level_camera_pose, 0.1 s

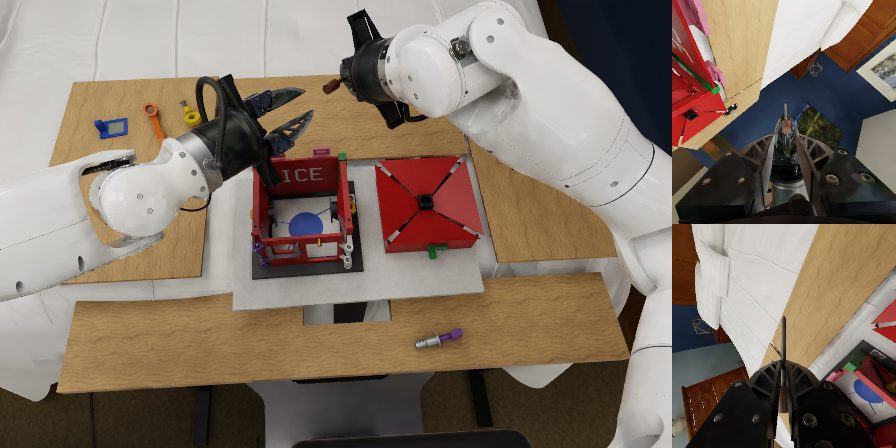R 13 457 460, -40 67 63, 38 74 -55, 5. L -47 444 403, 71 16 69, -38 -74 55, 25. Camera 735, 0 90 44, 100 0 0
R503614365460567563538574445005 L488611351571516569462426555025

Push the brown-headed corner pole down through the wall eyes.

R503614365460567563538574445000 L490611352
